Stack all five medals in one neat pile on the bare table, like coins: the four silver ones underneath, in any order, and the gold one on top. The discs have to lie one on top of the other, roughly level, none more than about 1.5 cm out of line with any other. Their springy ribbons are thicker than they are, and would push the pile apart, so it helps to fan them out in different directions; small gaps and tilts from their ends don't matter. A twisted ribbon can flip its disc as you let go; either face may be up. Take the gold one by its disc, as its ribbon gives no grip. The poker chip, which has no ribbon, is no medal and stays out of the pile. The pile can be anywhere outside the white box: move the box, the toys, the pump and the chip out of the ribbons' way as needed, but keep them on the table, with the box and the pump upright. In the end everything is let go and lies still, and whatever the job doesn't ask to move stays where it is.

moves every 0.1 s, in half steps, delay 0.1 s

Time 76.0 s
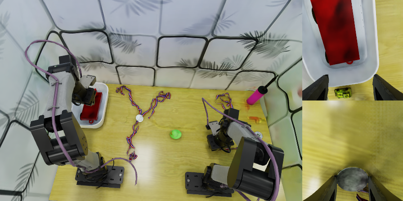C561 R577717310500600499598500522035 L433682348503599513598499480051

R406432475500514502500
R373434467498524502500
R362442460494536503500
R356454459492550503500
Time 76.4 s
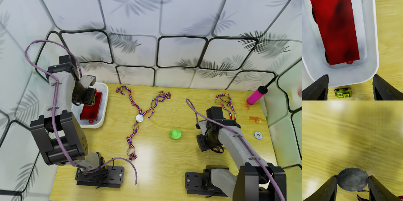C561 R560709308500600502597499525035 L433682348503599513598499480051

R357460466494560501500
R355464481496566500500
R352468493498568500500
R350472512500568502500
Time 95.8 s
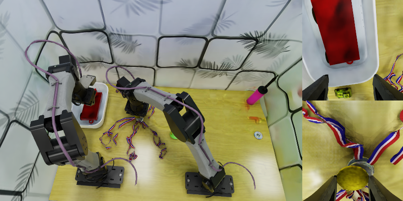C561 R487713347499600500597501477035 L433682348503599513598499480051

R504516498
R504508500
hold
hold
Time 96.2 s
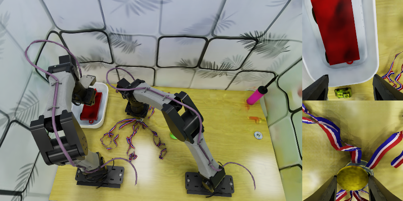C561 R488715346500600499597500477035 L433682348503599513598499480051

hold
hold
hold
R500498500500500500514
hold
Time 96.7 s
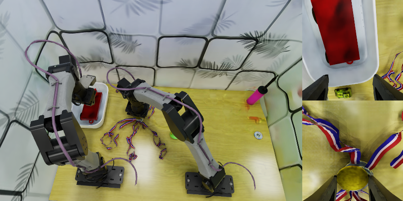C561 R488715346500600498597500477039 L433682348503599513598499480051

R500498500500500500505
hold
hold
hold
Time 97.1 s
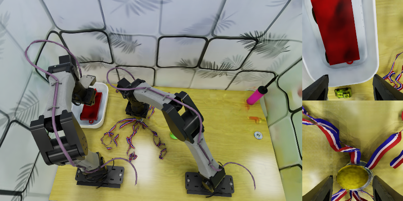C561 R488715346500600498597500477045 L433682348503599513598499480051

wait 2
R500494500
R500492500
R500484500
R500476500
R498462500
R496446502
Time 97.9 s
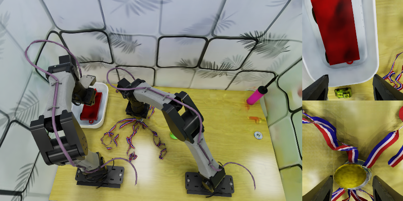C561 R489714346501600497597499477045 L433682348503599513598499480051

R500424500504500502505
R507406495504500502505
R530386480504500502507
R549370468
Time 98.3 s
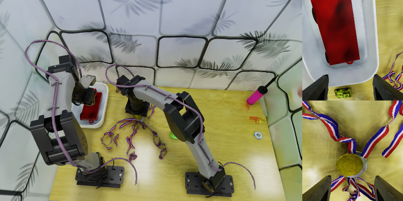C561 R489707345501600497597498477051 L433682348503599513598499480051

R560376463
R566396458
R552428466
R541450471
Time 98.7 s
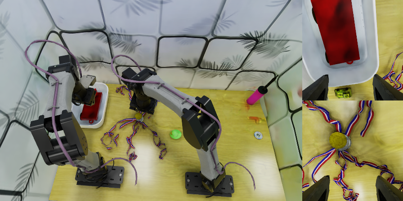C561 R497689341499600499597501475053 L433682348503599513598499480051

R524468483
R517476488
R511480493
R509480495
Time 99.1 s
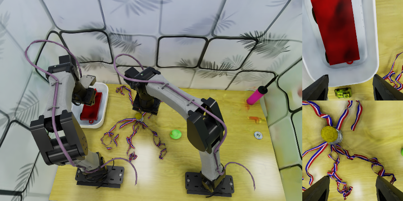C561 R499688339500600498597499475053 L433682348503599513598499480051

R508480497
R508480497
R506482499
R506488499
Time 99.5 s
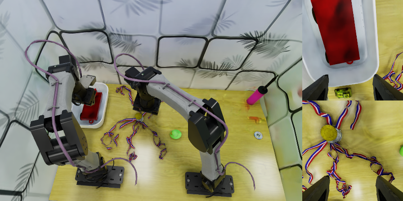C561 R500686338500600498597500476053 L433682348503599513598499480051

R504496500
hold
hold
hold
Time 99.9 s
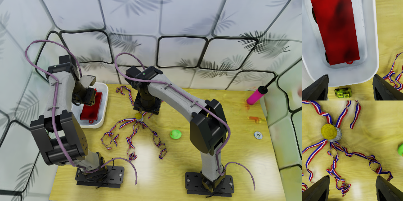C561 R500685338500600499597500477053 L433682348503599513598499480051

hold
hold
hold
hold
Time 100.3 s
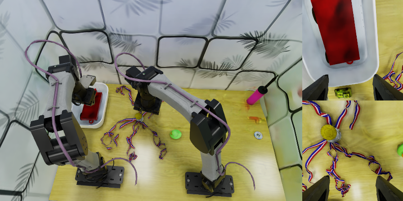C561 R500685338500600499597500477053 L433682348503599513598499480051

hold
hold
hold
hold
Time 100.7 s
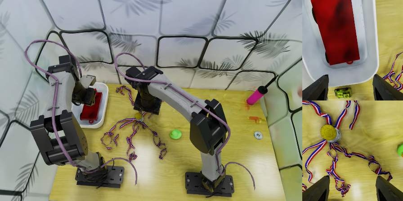C561 R500685338500600499597500477053 L433682348503599513598499480051

hold
hold
hold
hold
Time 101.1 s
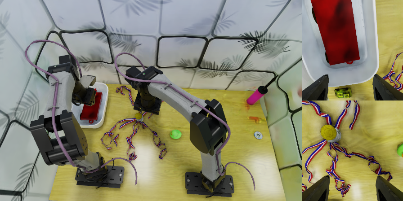C561 R500685338500600499597500477053 L433682348503599513598499480051

done
